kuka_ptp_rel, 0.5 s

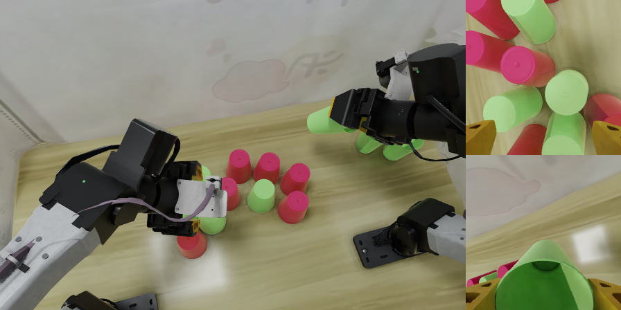R joints 16 47 48 -49 -10 45, 225 -212 196, 58 36 -73, -23 -79 -57, 58. L joints -43 70 52 -50 19 64, 162 87 134, 5 -48 -87, -93 29 -21, 69. Camera -5 61 713, 37 -10 -92, -25 -97 0

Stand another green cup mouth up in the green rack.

R: PTP_REL {A1 -8.84, A2 3.14, A3 6.23, A4 -29.04, A5 11.91, A6 -7.58}
R: GRIP(48.2)
L: PTP_REL {A1 -3.17, A2 12.42, A3 13.39, A4 -22.79, A5 -11.87, A6 11.96}
L: GRIP(70.1)
